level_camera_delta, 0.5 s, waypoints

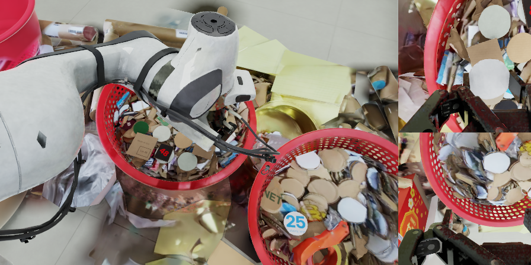R 412 470 60, 16 86 48, -94 -2 35, 88. L 22 613 338, 0 100 0, -79 0 62, 52. Camera 876, 0 87 49, 100 0 0

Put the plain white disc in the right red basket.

L668474394499496500490
